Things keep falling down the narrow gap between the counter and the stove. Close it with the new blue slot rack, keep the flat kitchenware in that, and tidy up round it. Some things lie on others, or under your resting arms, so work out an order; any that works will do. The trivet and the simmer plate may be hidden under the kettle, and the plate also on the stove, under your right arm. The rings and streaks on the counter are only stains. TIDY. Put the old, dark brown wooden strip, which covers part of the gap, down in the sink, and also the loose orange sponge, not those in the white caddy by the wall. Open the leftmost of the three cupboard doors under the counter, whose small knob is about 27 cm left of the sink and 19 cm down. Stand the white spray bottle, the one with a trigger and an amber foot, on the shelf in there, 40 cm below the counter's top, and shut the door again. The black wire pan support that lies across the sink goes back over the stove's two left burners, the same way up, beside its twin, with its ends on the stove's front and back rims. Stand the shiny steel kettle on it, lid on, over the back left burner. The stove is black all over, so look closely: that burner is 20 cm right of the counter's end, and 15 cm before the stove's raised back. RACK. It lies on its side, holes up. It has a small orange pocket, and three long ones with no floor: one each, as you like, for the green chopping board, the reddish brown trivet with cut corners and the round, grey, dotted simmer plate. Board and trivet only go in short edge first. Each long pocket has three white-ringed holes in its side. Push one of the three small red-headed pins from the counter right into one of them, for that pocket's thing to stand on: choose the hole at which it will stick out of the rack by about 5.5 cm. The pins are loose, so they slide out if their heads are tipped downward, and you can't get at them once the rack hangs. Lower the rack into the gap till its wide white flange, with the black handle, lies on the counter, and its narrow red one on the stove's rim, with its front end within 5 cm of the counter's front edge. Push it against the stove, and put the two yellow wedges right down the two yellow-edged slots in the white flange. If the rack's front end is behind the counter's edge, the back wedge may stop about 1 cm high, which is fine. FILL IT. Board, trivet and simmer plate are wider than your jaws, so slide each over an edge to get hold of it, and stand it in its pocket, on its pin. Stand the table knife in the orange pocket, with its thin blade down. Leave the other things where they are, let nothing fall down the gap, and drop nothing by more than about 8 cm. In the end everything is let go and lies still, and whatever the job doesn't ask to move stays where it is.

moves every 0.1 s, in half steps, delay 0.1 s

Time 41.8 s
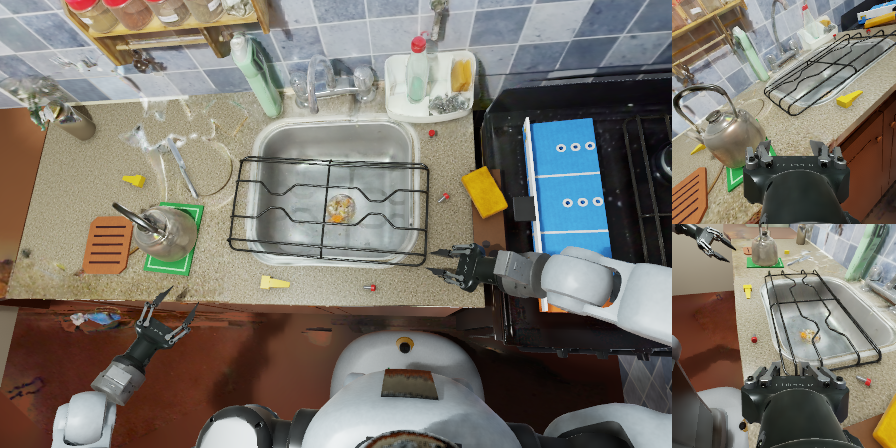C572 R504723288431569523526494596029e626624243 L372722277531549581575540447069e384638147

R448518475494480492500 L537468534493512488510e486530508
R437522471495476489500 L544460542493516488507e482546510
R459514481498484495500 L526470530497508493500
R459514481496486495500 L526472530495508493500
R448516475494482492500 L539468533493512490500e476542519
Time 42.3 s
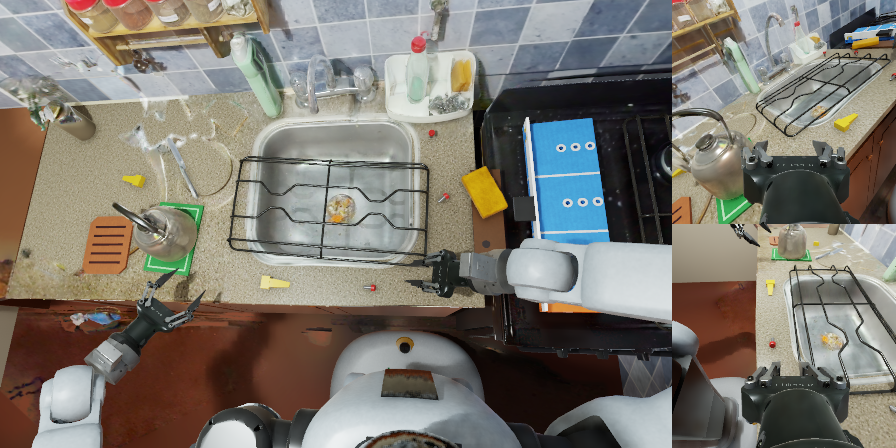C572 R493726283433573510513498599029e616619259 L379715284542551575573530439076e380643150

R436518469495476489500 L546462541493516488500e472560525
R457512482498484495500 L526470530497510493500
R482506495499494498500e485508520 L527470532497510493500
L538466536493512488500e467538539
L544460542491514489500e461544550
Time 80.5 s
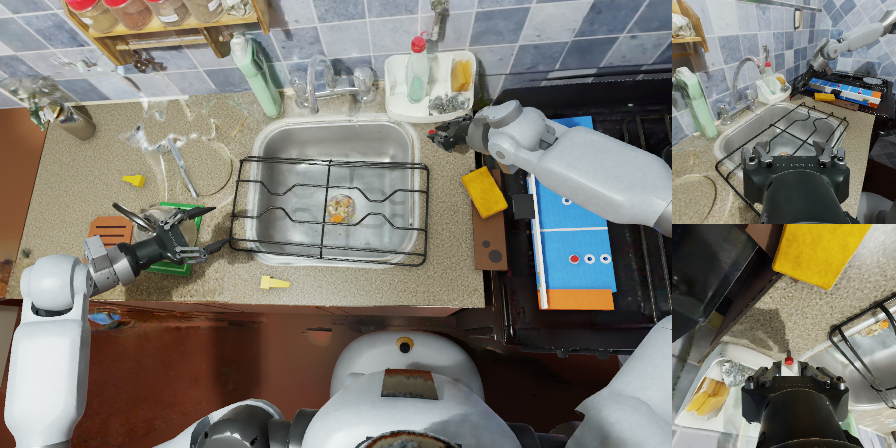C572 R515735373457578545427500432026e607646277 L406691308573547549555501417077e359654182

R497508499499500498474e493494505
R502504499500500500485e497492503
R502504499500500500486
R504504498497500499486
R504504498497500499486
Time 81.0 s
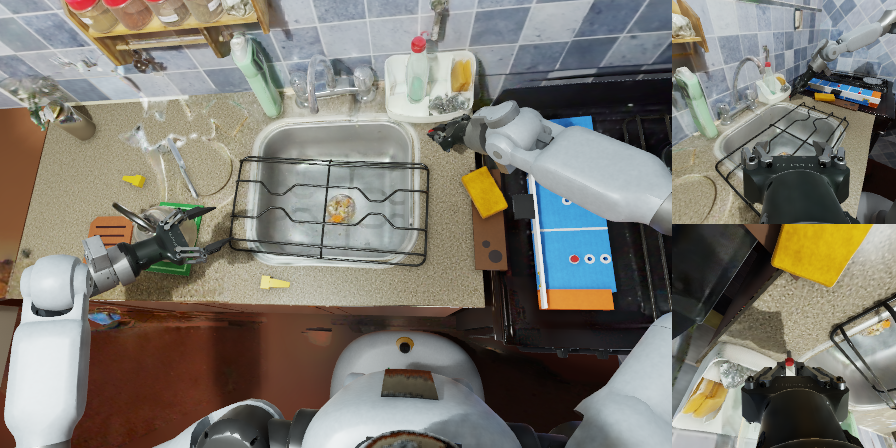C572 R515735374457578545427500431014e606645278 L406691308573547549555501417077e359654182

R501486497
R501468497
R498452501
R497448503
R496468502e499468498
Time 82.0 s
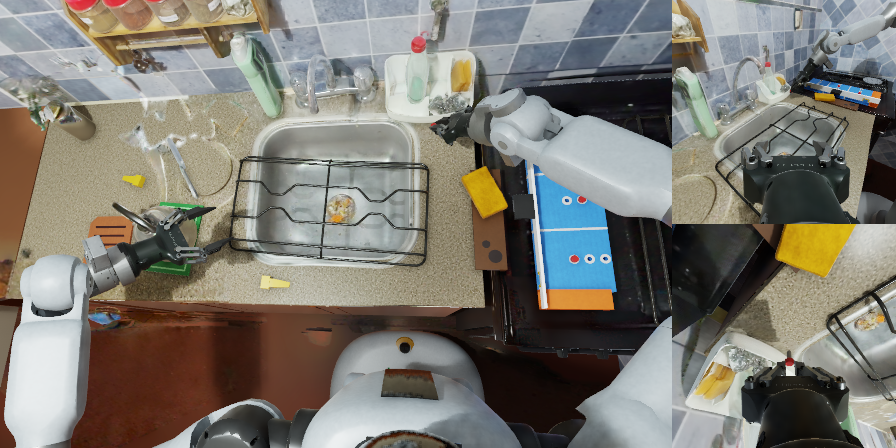C572 R515727373458579545427500432014e606639277 L406691308573547549555501417077e359654182

R497498499
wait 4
R529496496
R559492494498498496490
R581490495
R579488496497502497490
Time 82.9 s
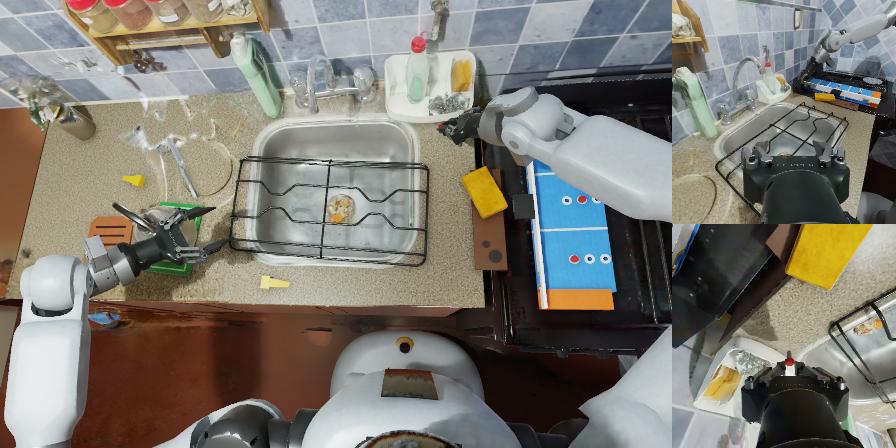C572 R523726372458580543428500430014e610636273 L406691308573547549555501417077e359654182

R578490494495500498490e520464471
R578488499497500497490e515460474
R586488502498502495490
R582490499498502495490
R580490498497502497490
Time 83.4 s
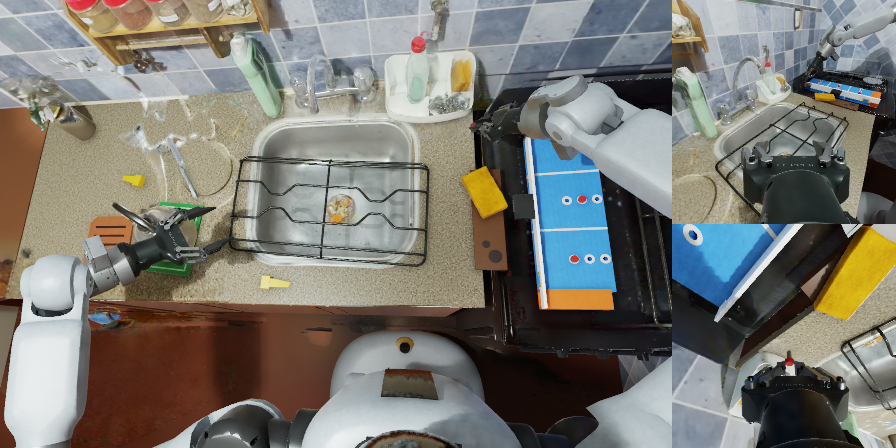C572 R541723369460583539429499429014e615630266 L406691308573547549555501417077e359654182

R579490496497502497490
R583492496496502495490e511474475
R581492495e507472477
R584492498498502495490
R583496496496504495490
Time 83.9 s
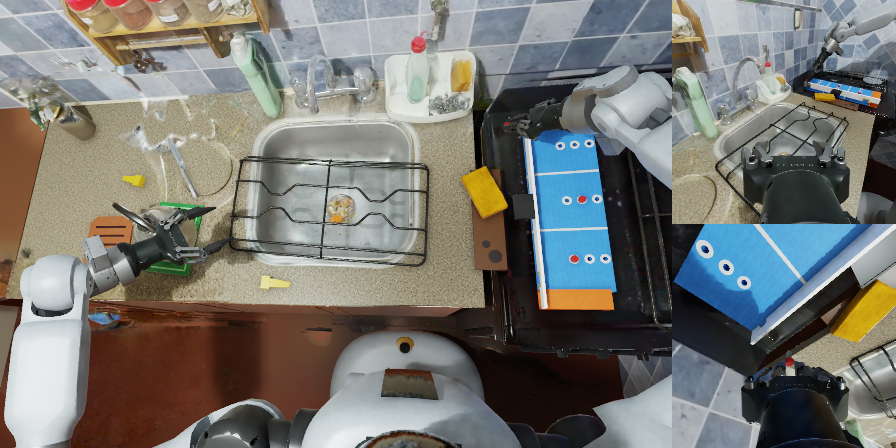C572 R559722367462585536430499428014e618626260 L406691308573547549555501417077e359654182

R580496498496504495490
R583498494498504495490
R583498494498504495490
R580500493496502495490e503486486
R580500493496502495490e501484488
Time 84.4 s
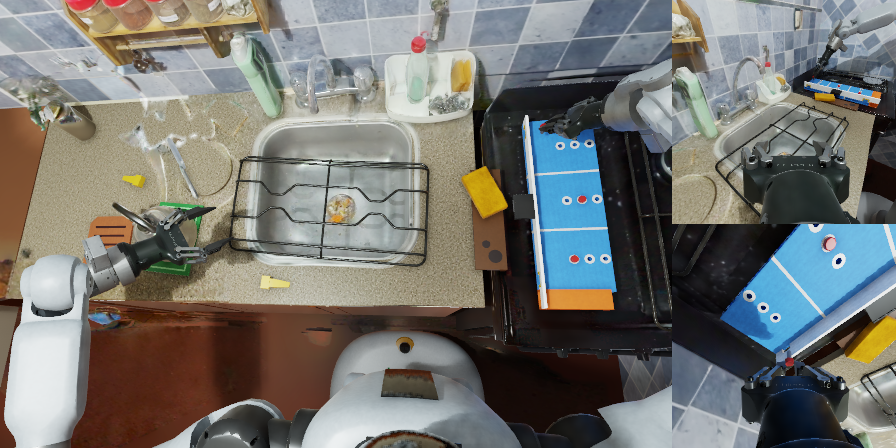C572 R578722365465588533429498429014e621624256 L406691308573547549555501417077e359654182

R582500492498504495490
R579500491498504495490
R577502490496504495490
R567500494497504497490
R559500494498504496490
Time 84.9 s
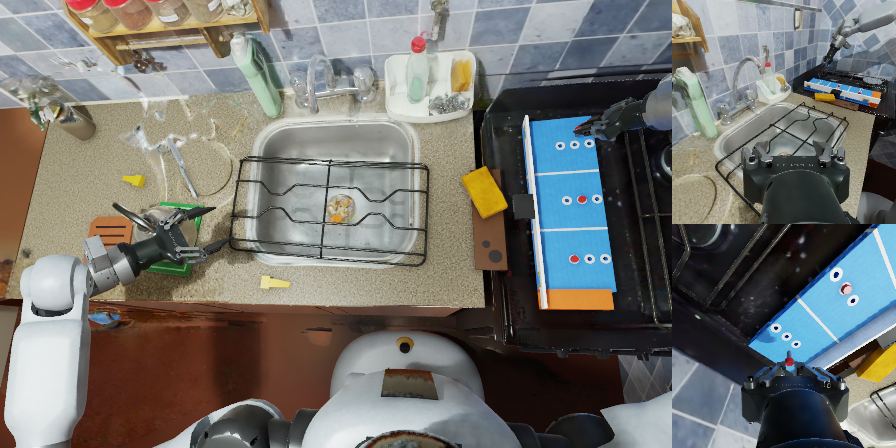C572 R595722362469590530429499430014e621622253 L406691308573547549555501417077e359654182

R550502494
R533502496
R522510499e495494504
R514516498499502498490e493496510
R513518499
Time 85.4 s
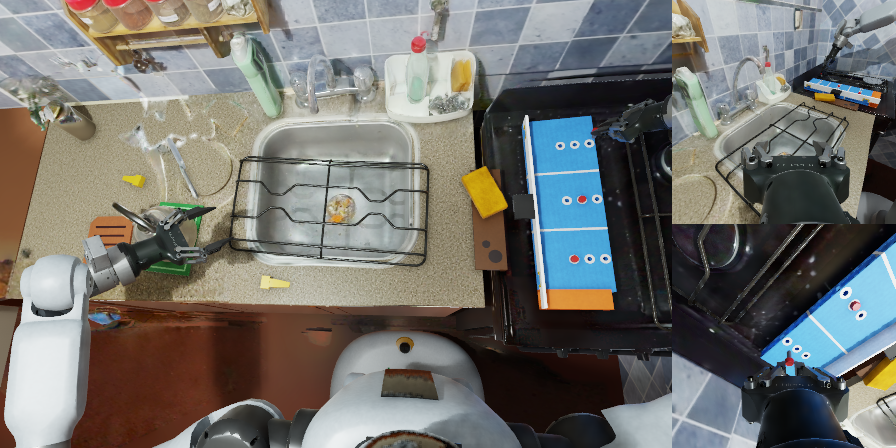C572 R602724361471591530428499431014e622622253 L406691308573547549555501417077e359654182

R509514500
R509518500
R511516500
R511516500
R509512500
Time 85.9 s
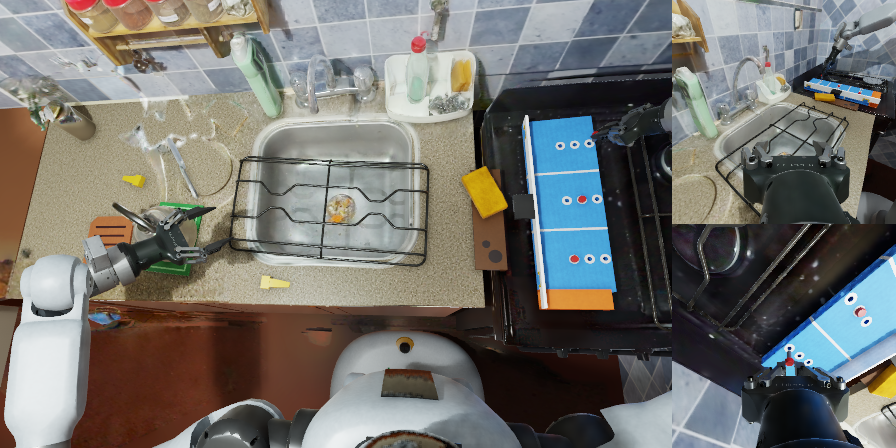C572 R603727361471591530428500431014e621623254 L406691308573547549555501417077e359654182

R506506499
R504502500
R504502500
R504502500
R504502500
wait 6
R498506501
R496512500501500502490
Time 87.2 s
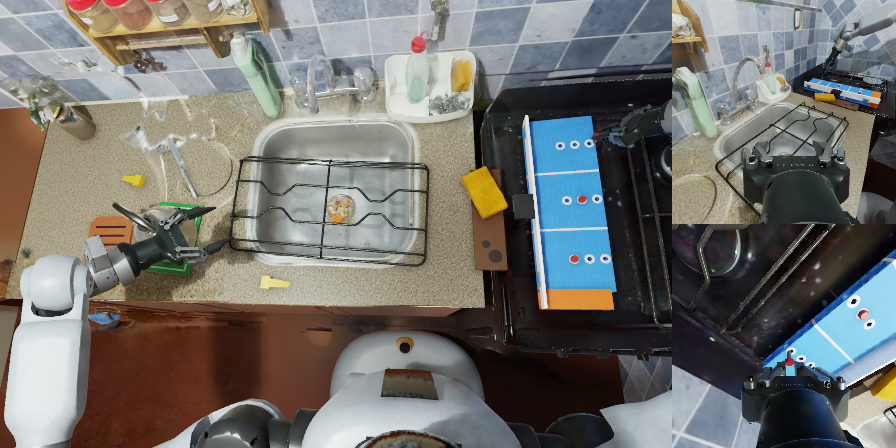C572 R604728361471591530427500431014e622624254 L406691308573547549555501417077e359654182

R496512500
R497512499
R498510501
R498510501
R498510501
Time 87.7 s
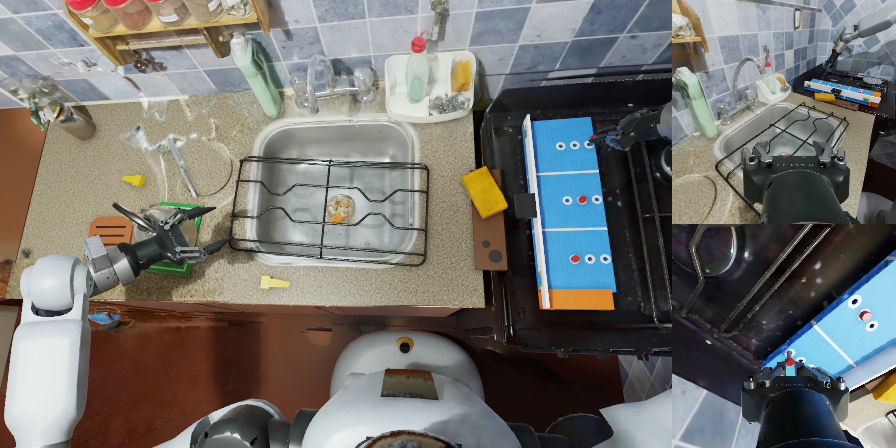C572 R603731361471591530427499431014e622625255 L406691308573547549555501417077e359654182

R498510501
R498506501
hold
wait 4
R497502499501500502490
R498504501502500504490
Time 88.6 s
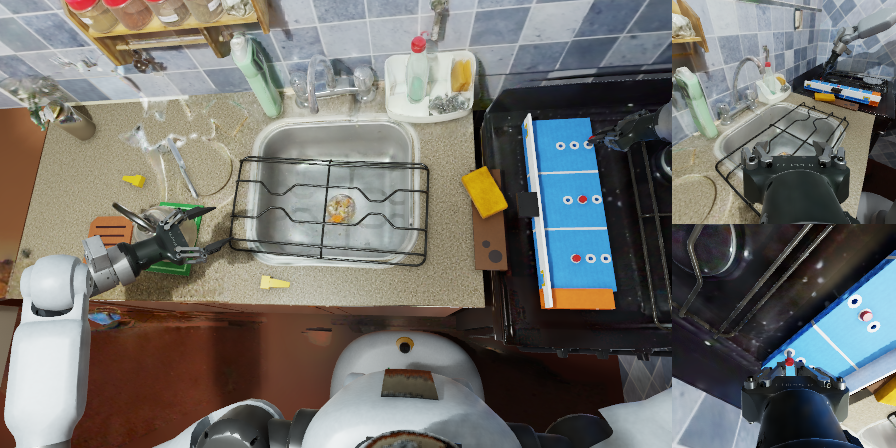C572 R603732361470590531428500431014e622626255 L406691308573547549555501417077e359654182

R497504499
R499504498
R497504499
R497506499
R496506500
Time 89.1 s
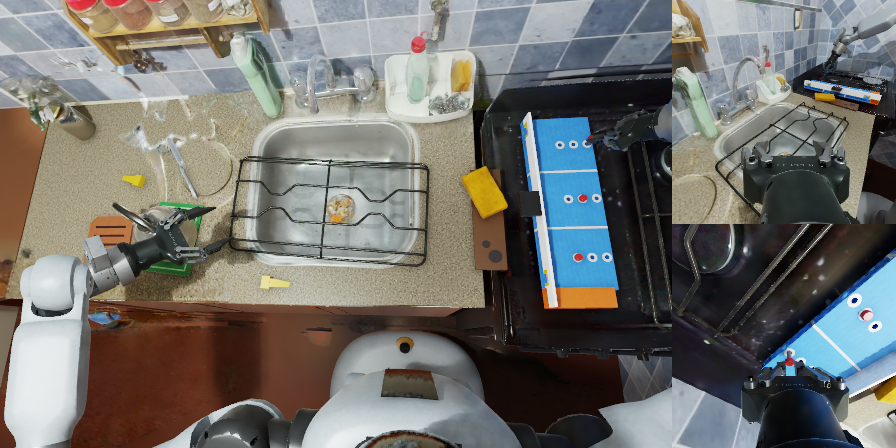C572 R603733362469590532427499431014e622626255 L406691308573547549555501417077e359654182

R496504500
R497504499
R498506496
R500506496502498504490
R500504496506498508490
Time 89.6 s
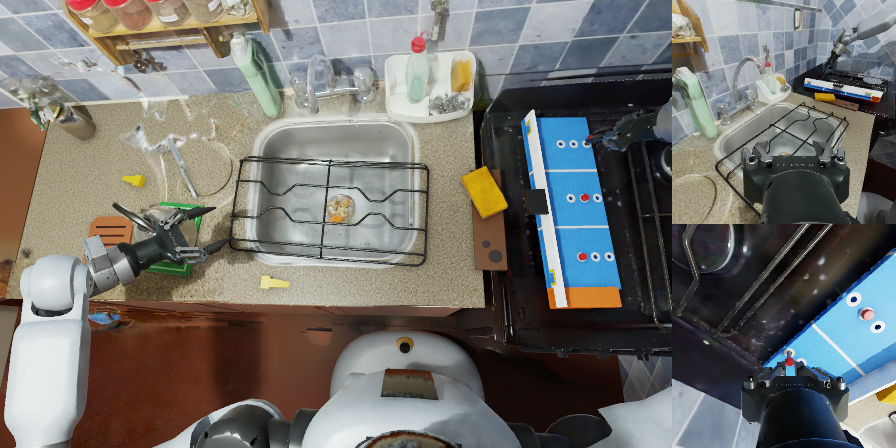C572 R602733362468589532428499431014e622627255 L406691308573547549555501417077e359654182

R505506491508502509490
R505506491508502509490
R503504492510500513490
R503504492511500515490
R504506489513502514490
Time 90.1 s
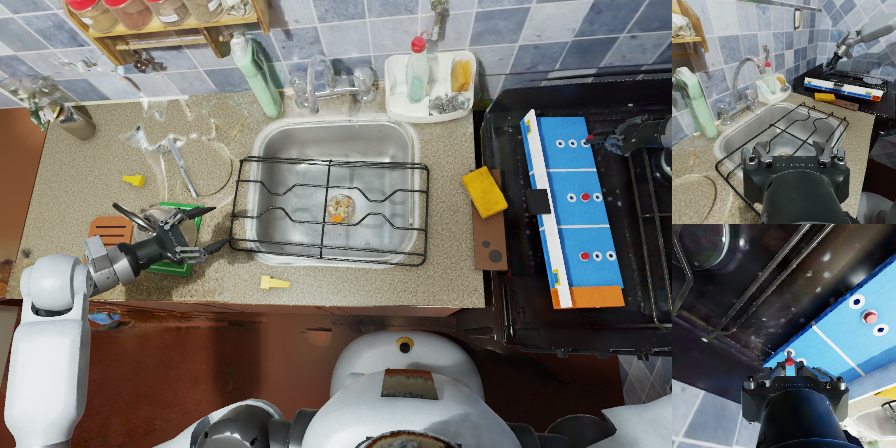C572 R603733362459582541428499430014e626631250 L406691308573547549555501417077e359654182

R504506489515502515490
R502506490508500509490
R503506492
R501506493
R501506493
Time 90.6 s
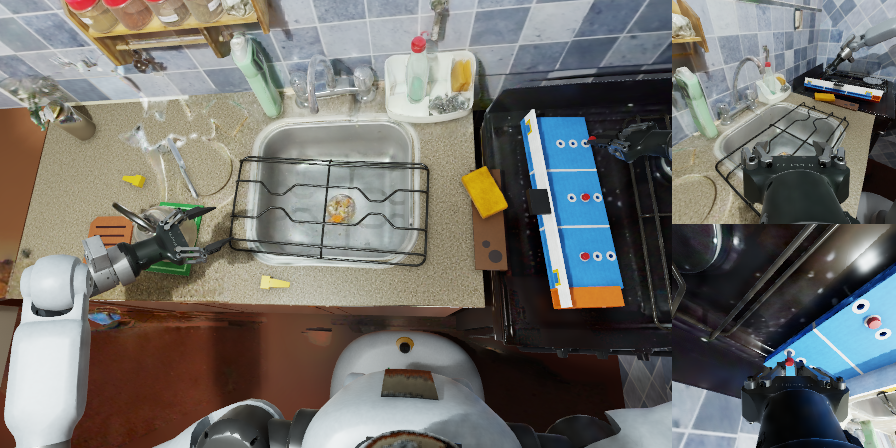C572 R603733361454575547428500430014e629635245 L406691308573547549555501417077e359654182

R501506493
R502506495
R500506496
R500506496
R500506496
R500506496
R500506496
R500506496
R500506496
R500506496
R500506496
R500506496
R492500497507498506490
R486496497514496511490
R484494498514496511490
R487496499510498509490
R489502500499498498490
R494508501491500489490
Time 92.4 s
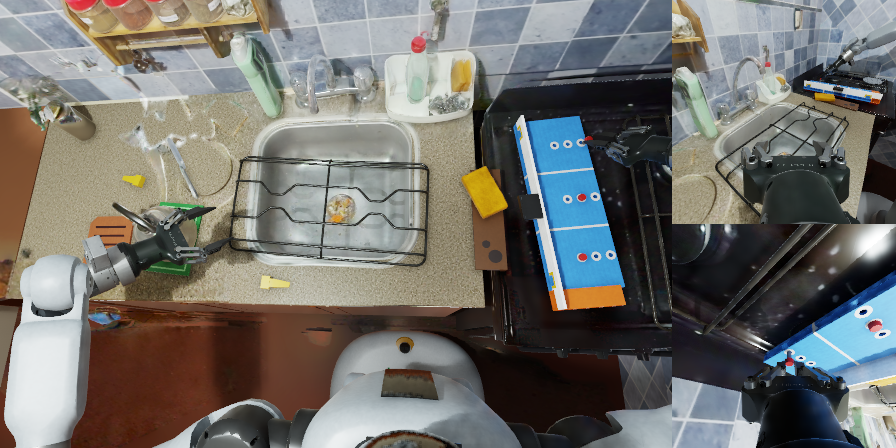C572 R601733361449569551430501429014e630636243 L406691308573547549555501417077e359654182

R492510501491500489490
R492512501492498492490
R495512498494498496514
R498510496497500497513
R500510496497500499511
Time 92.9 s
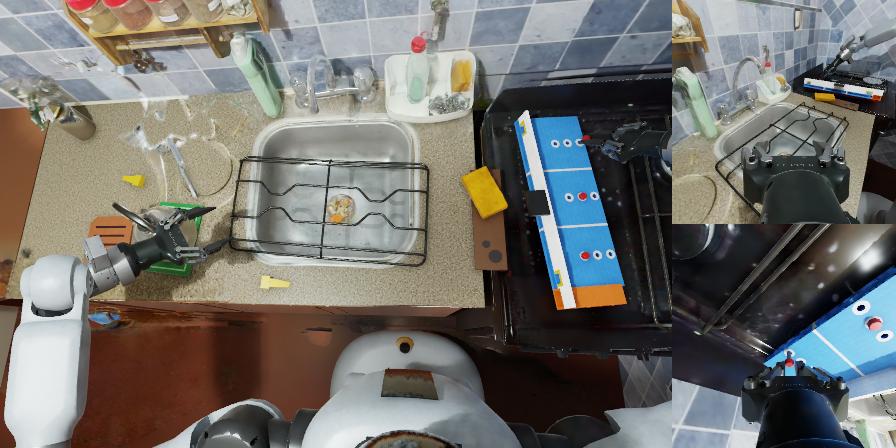C572 R601736361454576546430501429024e628634246 L406691308573547549555501417077e359654182

R496492506
R498488510
R498486510
R500488509
R499492507
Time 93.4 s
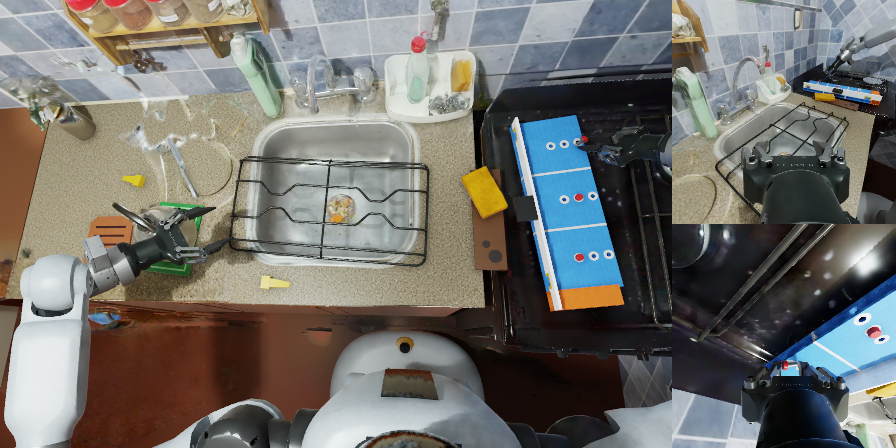C572 R600735361453575546430501429026e628634246 L406691308573547549555501417077e359654182

R500496504
hold
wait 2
R500496500
R500494500
R499494498
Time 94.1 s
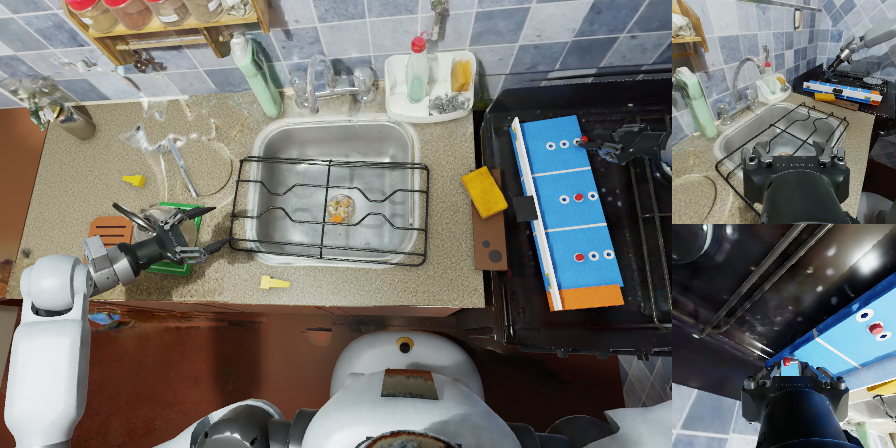C572 R600734362453575547430501429026e628634246 L406691308573547549555501417077e359654182

R498496496
R498498496
R498498496
R498496495
R498496495
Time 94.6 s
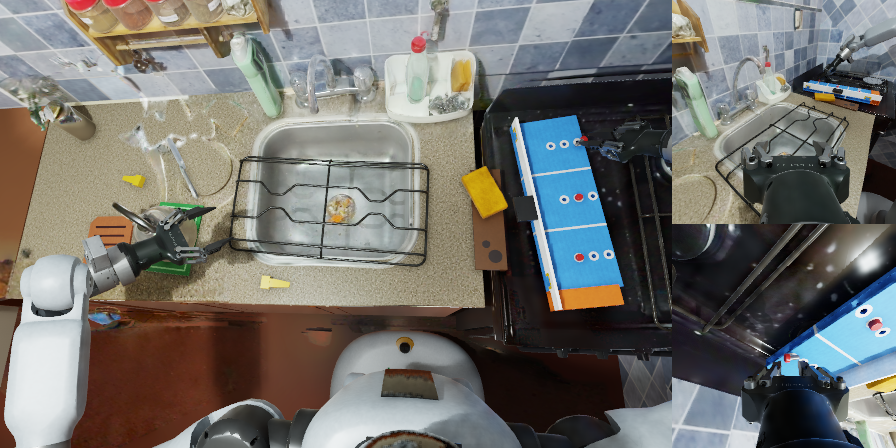C572 R600732362453575547430501429026e628634246 L406691308573547549555501417077e359654182

R498498496
R498498496
R508486488
R515474478
R522470475
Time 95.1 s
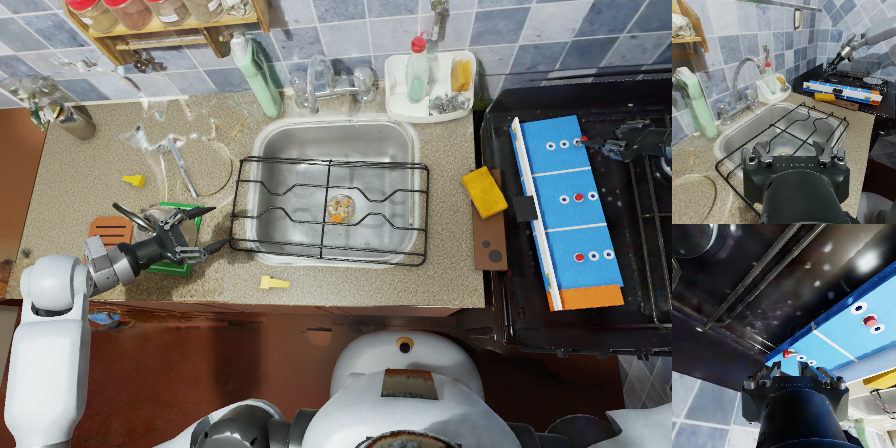C572 R601729360453575547430501429026e629633243 L406691308573547549555501417077e359654182

R518472477
R511484484
R503498492
R498506495
R499506494
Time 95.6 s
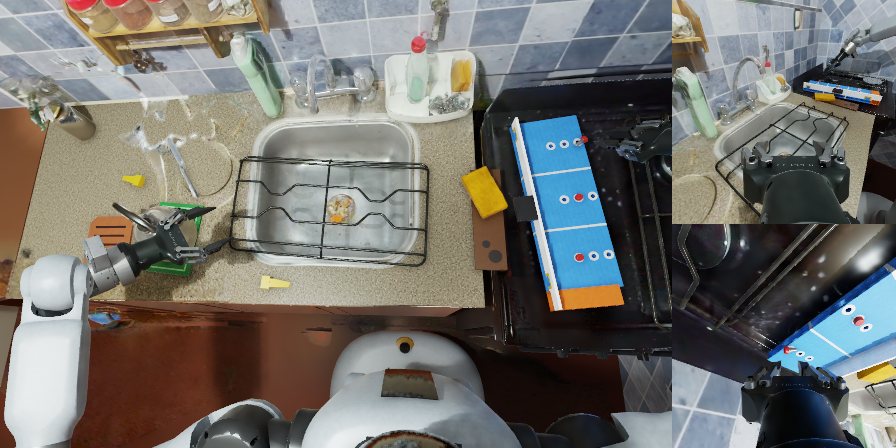C572 R604725358453575547430501429026e631632238 L406691308573547549555501417077e359654182

R499506494
R499506494
R498504496
R499502498
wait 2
R500502500496510500500 L528506505498504501500
R501502502491518500500 L558512512498508501500
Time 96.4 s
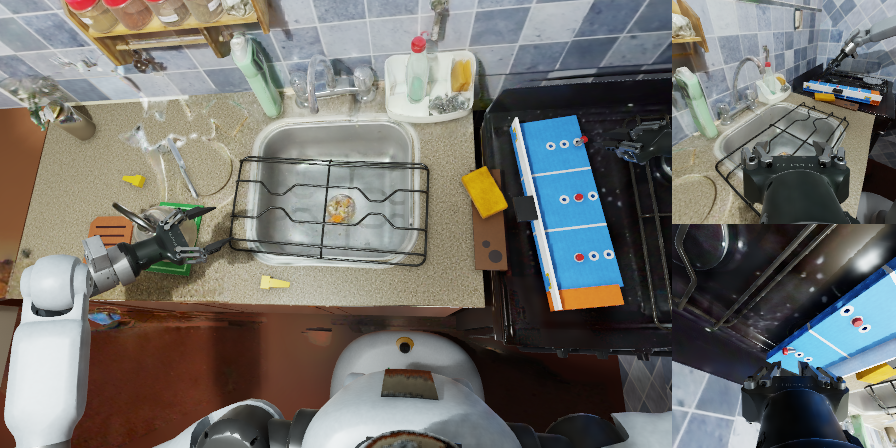C572 R604726357455576547428500431026e631632238 L408692309573547549555501417077e358654183

R493496505490520502500 L577514510498512501500
R493494505495512502500 L547510503498506501500
R492494506496512500500 L547510503498506501500
R497496508491518500500 L560514508498506501500
R491494508490518502500 L577516506497510499500
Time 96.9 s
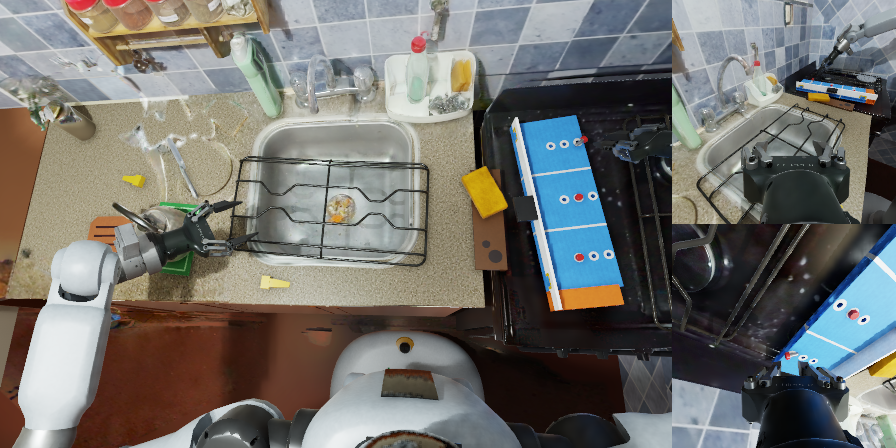C572 R604727357462580547417494444026e631631238 L423695312576548543549500413077e356653190

R492492508496512500500 L548510501497506499500
R492494506496512500500 L545512502498506501500
R494494507492518501500 L560514507498506501500
R494494507489520500500 L576516504498510501500
R492494508494510501500 L548512501498506501500
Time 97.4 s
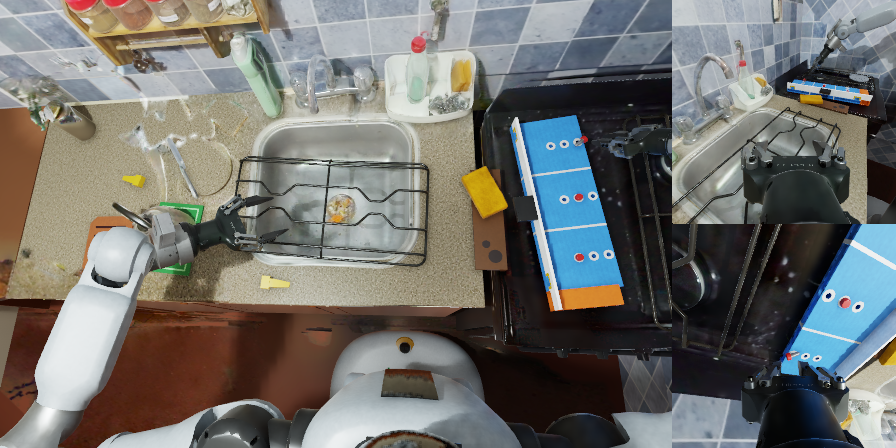C572 R604727358470584546409489460026e630630239 L438698313578549538544500410077e354652199

R492494508496510500500 L546512501498506501500
R499498507492518501500 L559514505498506501500
R492498506489520500500e484472524 L573516503498508501500
R493498505493512499500e484468522 L546512500
R495496504493510499500 L546512500498506501500
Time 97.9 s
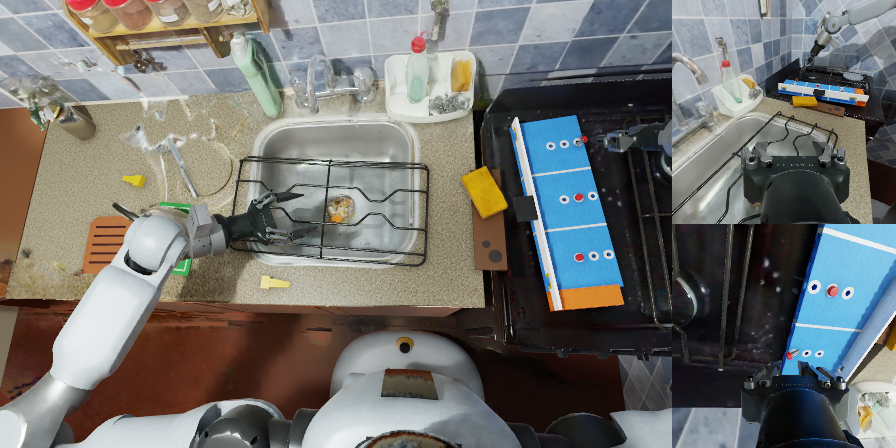C572 R603727359475587543405486472026e628627242 L452701315580550534539499408077e352650210

R500498504491518500500 L559514505498506501500
R500496509491520500500 L572516501498508501500
R497496508494512501500e478466525 L545512498
R499498507493512499500e472456530 L545512498500506500500
R505496507490518498500 L561516504500506500500
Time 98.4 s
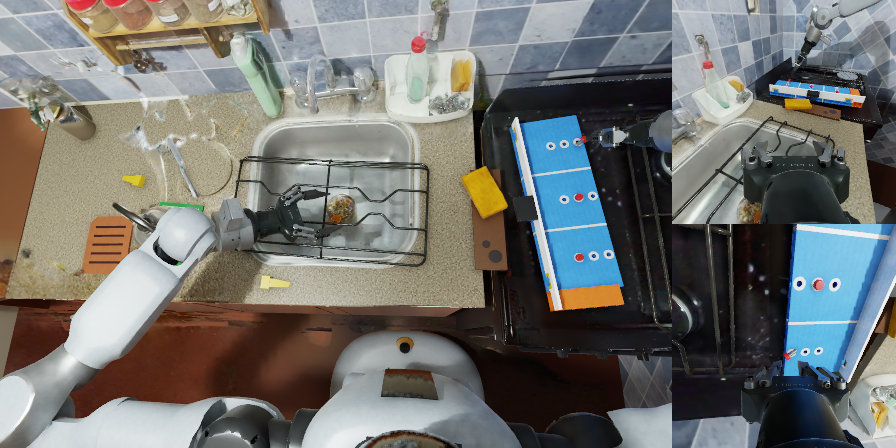C572 R603727359480590539402483489026e624622247 L465704316581551530535499406077e352648222

R501496508490520498500 L574516500498508501500
R503496507495512498500 L545510498
R499496507494512501500e467462530 L543512499498506501505
R501498506491520500500e458456538 L558516503498506501505
R507494510489520496500 L571516502500508500500
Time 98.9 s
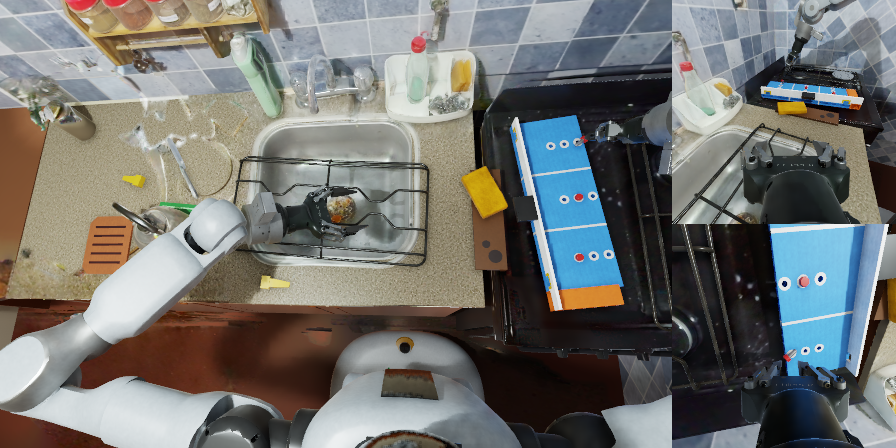C572 R602728359485593534402482506026e618616254 L480707317582551525530499404080e355646236

R503496507495512498500 L542510501
R505498507495512498500 L542512501498504501500e517484549
R500500504491518500500e458472534 L559516505498504501500e527482567
R500498509488520499500e449468542 L569514503501506502500
R508494508494512496500 L540510502
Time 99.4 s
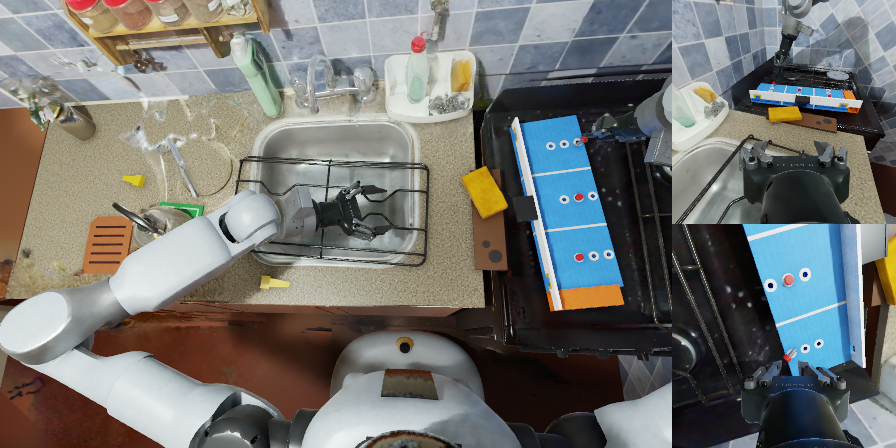C572 R601728360490596528404483523026e611610261 L495710317583552521525499403081e360644252

R506496508495512498500 L542510501500504500500
R502500505491520500500e465486529 L559512505500506500500
R500496509488520499500e457486536 L571514504498506501500
R505496507494512496500 L544510505
R506498508495512498500 L543510503501504502500e535486544
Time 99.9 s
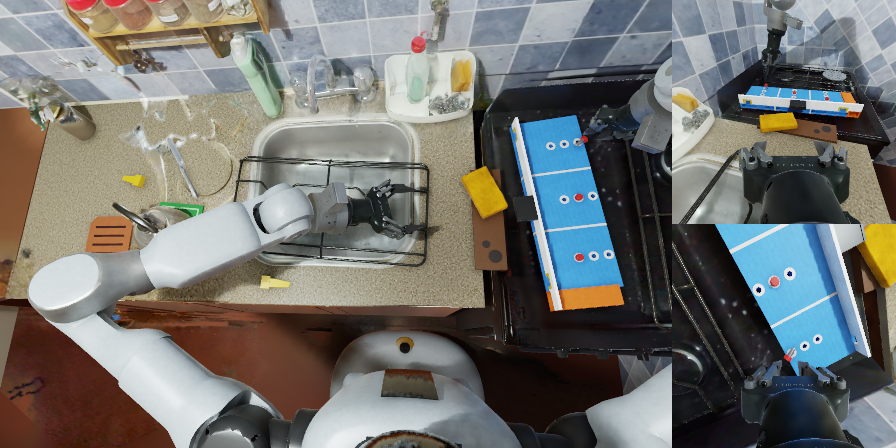C572 R602728361494597522408485537026e603608267 L509713317584552517521499402081e369643267

R502500505491518500500 L556514504501506502500e547484558
R502498510488520499500 L569514503501506502500
R501498508493512499500 L540512506
R504498509495512498500 L543510503500504500500
R501498506491520500500 L557512506
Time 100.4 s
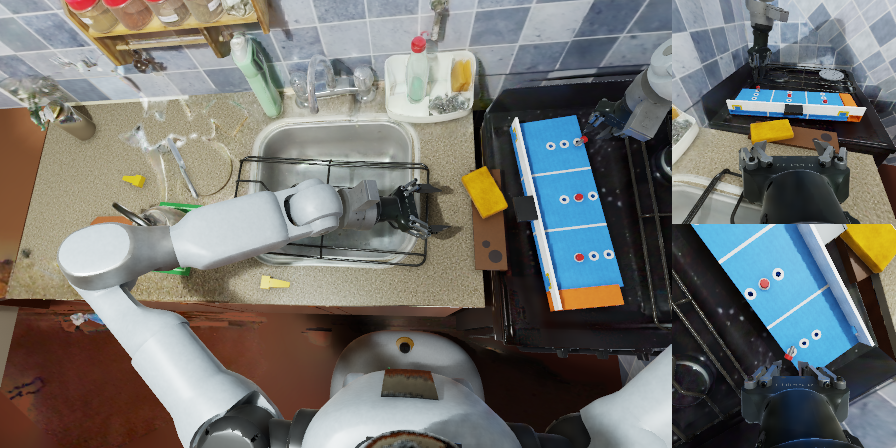C572 R602728361495599515415488552026e598609272 L522716318583553514517499401081e380642278

R500498509491520500500 L571514502500506500500e565490554
R501498508495512498500e497516512 L543510503e546484535
R503498507493512499500e502520510 L541510508501502502500
R497498508492518501500 L556512508501502502500
R500498511491520500500 L566514502501506502500
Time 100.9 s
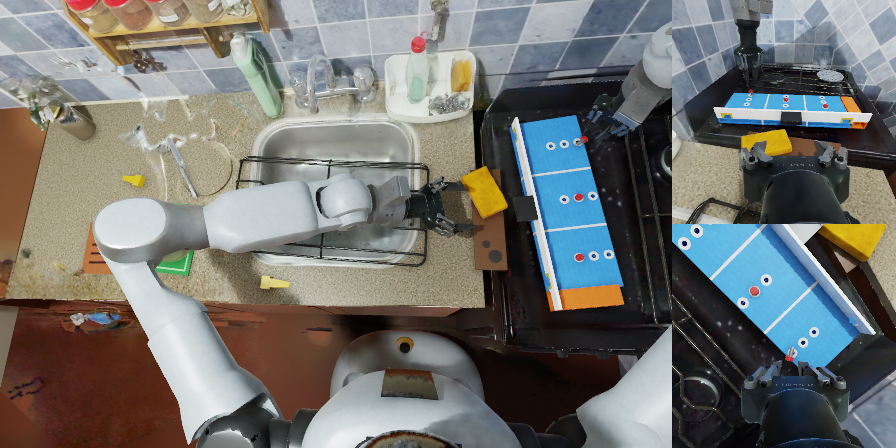C572 R602728361497600506425493566026e596612276 L537719317584554510513499401081e392641288

R498498510496514500500 L542510506
R500498511496510500500e509524505 L534508507e539488520
R498498505494510501500e513528505 L535508504500502500500e542484521
R496498511496510502500 L532506503
R499498507498508501500 L523506507
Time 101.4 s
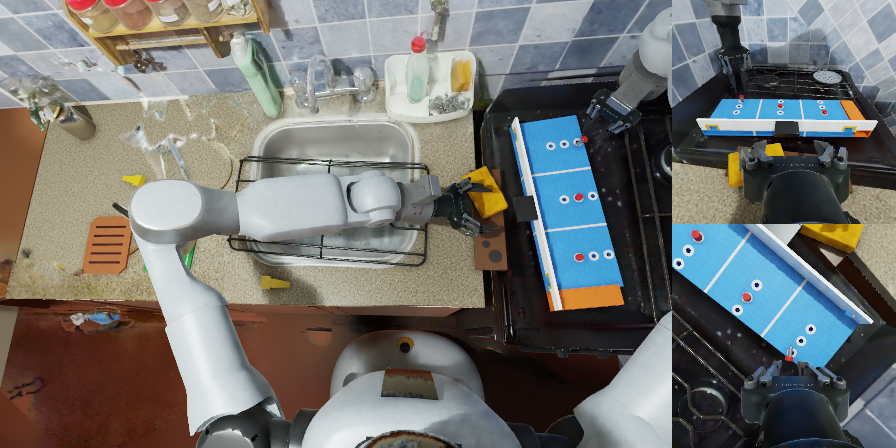C572 R601728361497600500432498574026e595617279 L548721318584554508510500400081e403640294

R499498507499508498500 L521506504
R498498505497506499500 L519504503500502500500e526490508
R496496506e513520501 L515502504e524484509
R498496505500504500500e518522496 L513502505
R493498505500506504500 L512504503
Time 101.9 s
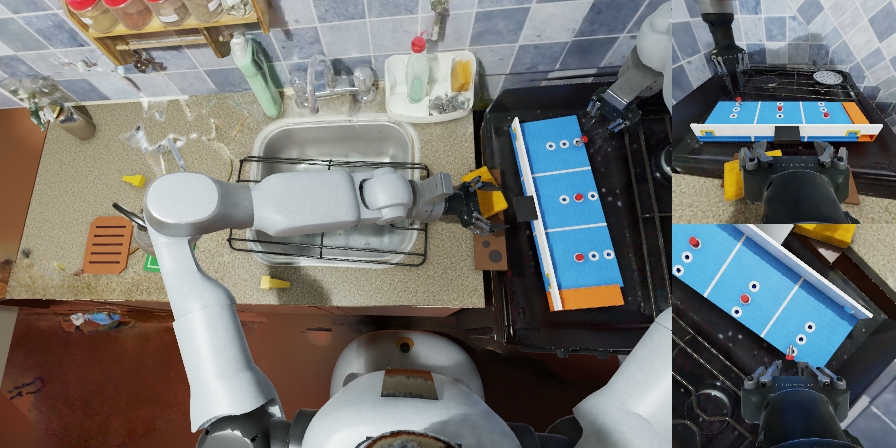C572 R601728362498600499436499577026e595620280 L552722318584554507509500400081e409639296

R498498505498506501500 L514502503
R500498504 L510500502
L503500501e510490502
Re508510499 Le507490501
Re508510499
